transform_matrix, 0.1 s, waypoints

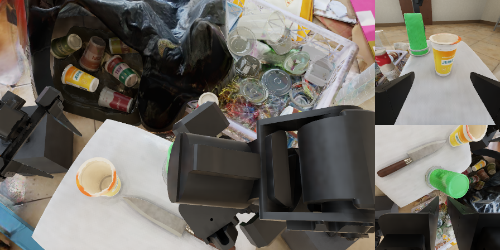R -25 -92 444, 15 33 -93, 57 75 35, 12. L -44 183 344, -20 -93 -31, -98 21 -1, 86. Camera -119 -71 860, 35 8 -93, 26 -97 2
right matrix: -0.810 0.565 0.154 -0.025 0.582 0.745 0.327 -0.092 0.070 0.354 -0.933 0.444; gripper: 0.012
left matrix: -0.072 -0.977 -0.199 -0.044 -0.300 0.211 -0.930 0.183 0.951 -0.007 -0.309 0.344; gripper: 0.086

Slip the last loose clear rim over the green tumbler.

right matrix: -0.779 0.611 0.140 -0.015 0.616 0.703 0.356 -0.094 0.119 0.364 -0.924 0.455; gripper: 0.013
left matrix: -0.073 -0.977 -0.199 -0.044 -0.301 0.211 -0.930 0.183 0.951 -0.008 -0.309 0.344
